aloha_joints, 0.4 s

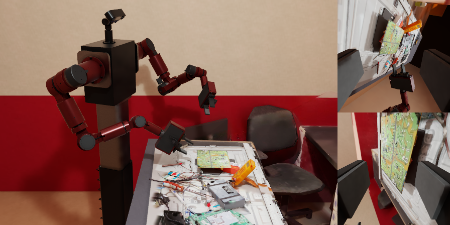R joints 118 -89 47 84 -2 -49 -66, 530 -206 144, 77 36 -53, -47 -24 -85, 50. L joints -121 -90 123 -91 -43 65 -78, 558 126 240, 36 -76 -54, 46 -36 81, 60. Camera 990 -1736 911, -32 88 -34, 94 34 0
[-2.117, -1.579, 2.146, -1.582, -0.746, 1.130, -1.367, 0.77, 2.059, -1.551, 0.818, 1.464, -0.032, -0.858, -1.152, 0.64]

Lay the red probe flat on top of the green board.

[-2.117, -1.579, 2.146, -1.582, -0.746, 1.130, -1.366, 0.76, 2.083, -1.421, 0.652, 1.529, -0.048, -0.825, -1.385, 0.64]
